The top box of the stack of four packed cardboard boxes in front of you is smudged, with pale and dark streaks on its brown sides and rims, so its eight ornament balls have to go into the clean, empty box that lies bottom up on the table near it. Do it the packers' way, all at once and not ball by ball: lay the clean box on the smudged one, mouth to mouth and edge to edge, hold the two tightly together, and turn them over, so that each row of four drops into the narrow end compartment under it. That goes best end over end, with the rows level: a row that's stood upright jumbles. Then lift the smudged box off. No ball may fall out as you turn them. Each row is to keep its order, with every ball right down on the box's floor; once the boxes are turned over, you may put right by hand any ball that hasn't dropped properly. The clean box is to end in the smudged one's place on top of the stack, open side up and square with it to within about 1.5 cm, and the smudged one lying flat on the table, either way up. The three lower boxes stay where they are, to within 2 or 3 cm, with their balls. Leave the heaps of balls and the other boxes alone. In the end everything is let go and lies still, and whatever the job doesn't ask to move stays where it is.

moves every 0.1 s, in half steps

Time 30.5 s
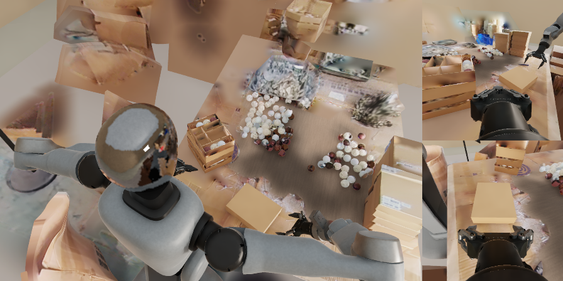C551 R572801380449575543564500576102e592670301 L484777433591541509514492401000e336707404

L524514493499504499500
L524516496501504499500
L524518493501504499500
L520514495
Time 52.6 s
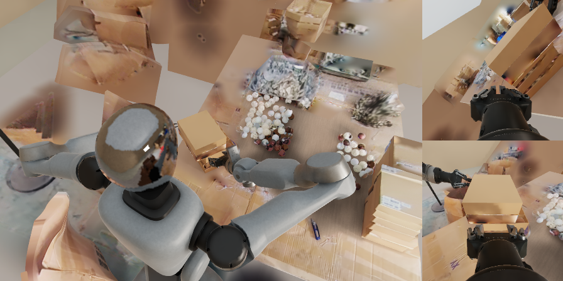C551 R502776454463562569588499547071e582670358 L455775499584522549517575436012e337716401

R506496494 L483494483530488496505
R504496496 L488492481533486496510
R504496496 L488494481535486496507
R506496494 L496496473530494499519
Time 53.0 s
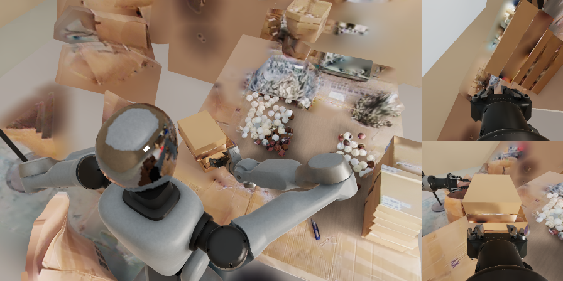C551 R503776453463562569588499547071e583670356 L452774495580507559523588458023e338724390

R507496496 L499496473525500506516
R506498494 L499496476523502506511
R506496494 L506498475517504506525
R506496494 L512500475514506509523
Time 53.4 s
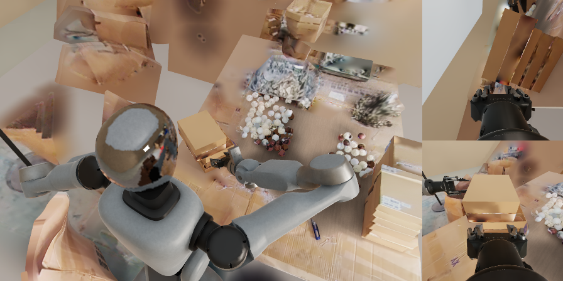C551 R504775452463562569588500547071e583669355 L452773491581502559519594471042e338726387

R506496494 L514496475514508509516
R506498494 L516496473515508507505
R504498496 L510498482510504504500e502504493
R504496496 L512498480508504506524
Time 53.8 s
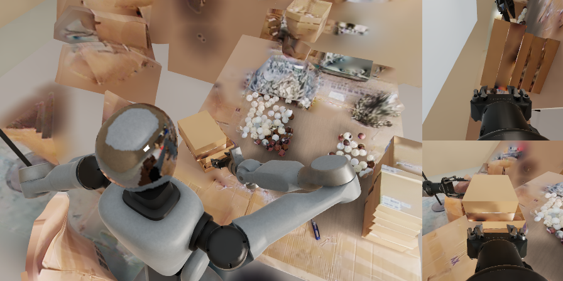C551 R505775452463562569588499547071e584669354 L455773486583501555513597479058e338725386

R506496494 L516496476513506507523
R507496493 L519492476514506506517
R507498493 L517494475513506507505
R506498494 L514494478511506506500
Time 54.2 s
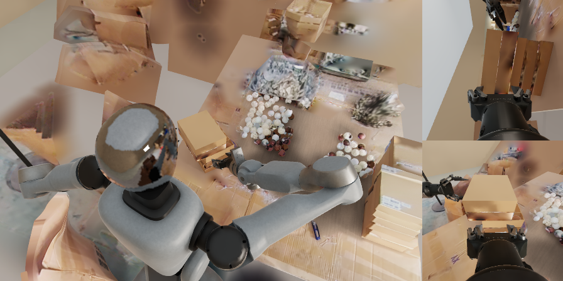C551 R506774451463562569588499547071e585668353 L458772481586500551506599489081e338725386

R504498496 L513496479508504503520
R504496496 L514498480506504503520
R506496494 L516498479506504503514
R506498494 L513498482506502503500
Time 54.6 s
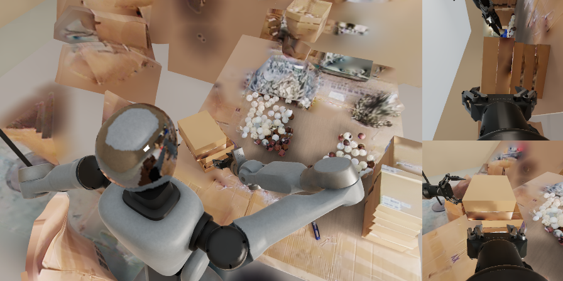C551 R506774450463562569588499547071e585668351 L461772478587500549504600493100e338725386

R504498496 L510496482
R504498496 L510496482503502500500
R504498496 L512498483504502501500
R504500496 L510498487
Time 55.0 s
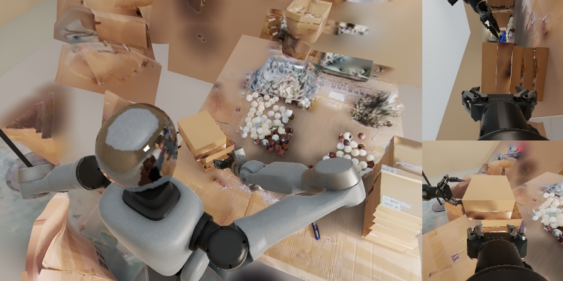C551 R507773449463562569588500547071e585667351 L463772475587500549502600496101e338725385

R503500497 L509496489503502500500
R503500497 L506498489504502501500
R503498497 L504498490
R503498497 L507498490501502501500
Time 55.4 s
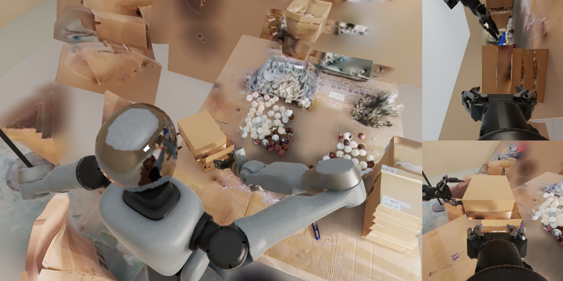C551 R508773449463562569588499547071e585667350 L464772473588500548501600498101e338725384

R503500497 L507498490
R503500497 L507500490501502501500
L506500489
R501498499 L504498490504502501500
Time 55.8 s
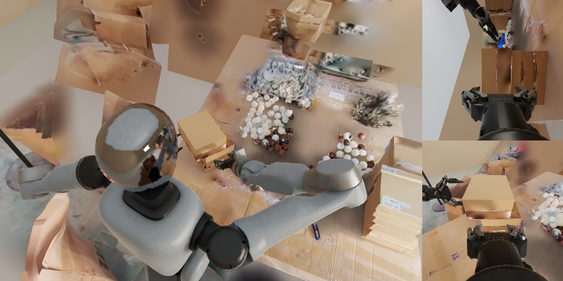C551 R508773449463562569588499547071e586667350 L465772471588500547500600499101e337725384

R503498497 L506498492
L504500493
L504498493
R501500499 L507496493
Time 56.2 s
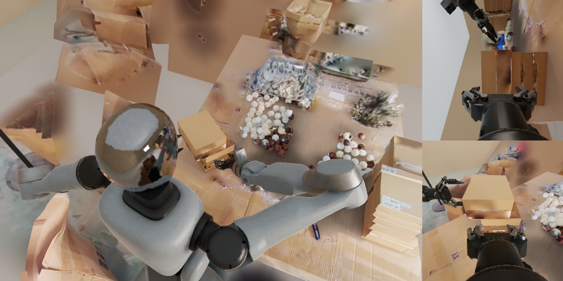C551 R508773449463562569588499547071e586667349 L466772470588500547500600500101e338725384

R503500497 L507498490
L504500493
hold
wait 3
L511496503
